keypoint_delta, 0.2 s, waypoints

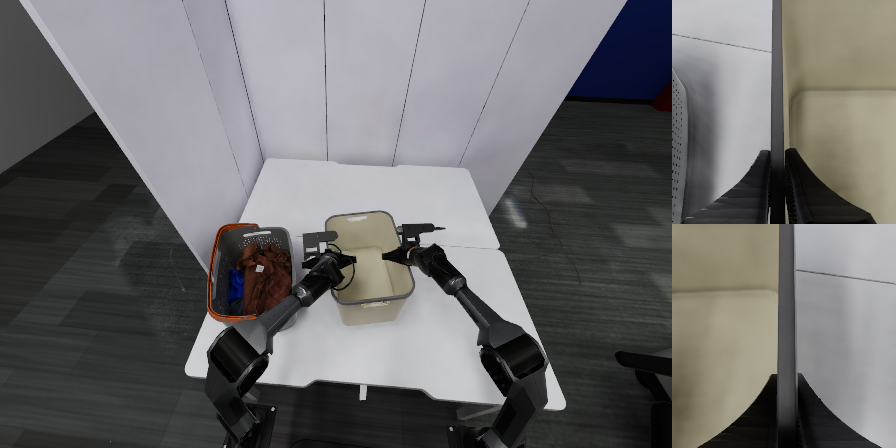R 222 732 516, -10 78 61, 99 6 10, 5. L -19 720 491, -5 72 69, 99 -3 10, 8. Camera 960, 0 75 66, 100 -1 0

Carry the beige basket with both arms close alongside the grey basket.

R462494515503499503492498503 L462490508490497502506497504
